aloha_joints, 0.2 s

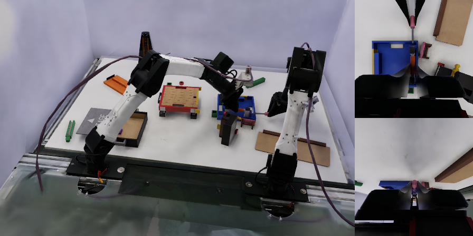R joints -11 117 86 -61 -9 76, 368 -317 39, -1 16 -99, -100 -5 0, 14. L joints -46 138 115 -25 31 30, 361 -173 59, 3 -76 -64, -100 -3 0, 14. Camera -714 -79 863, 77 11 -63, 14 -99 0
[-0.806, 2.408, 2.010, -0.438, 0.541, 0.523, 0.15, -0.189, 2.044, 1.500, -1.070, -0.154, 1.328, 0.15]

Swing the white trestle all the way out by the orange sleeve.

[-0.806, 2.408, 2.010, -0.438, 0.541, 0.523, 0.00, -0.175, 2.036, 1.493, -1.065, -0.153, 1.342, 0.00]
